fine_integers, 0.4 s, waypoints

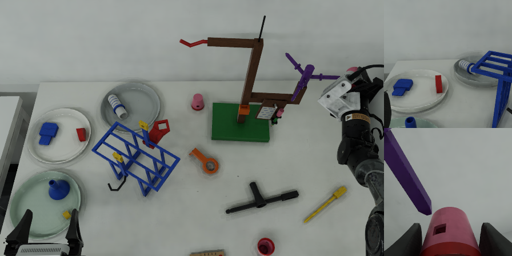R 507 -395 244, 96 -26 -8, -3 -37 93, 41. L 185 298 199, 100 1 -8, 1 -100 -2, 89. Camera -12 5 912, 50 0 -87, 0 -100 0
50736,-39473,24403,16230,8122,12477,4078,18459,29789,19924,-22953,50,-21173,8860

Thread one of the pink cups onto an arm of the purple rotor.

50780,-38451,24356,16153,8186,12412,2830,18459,29786,19938,-22950,43,-21186,8860
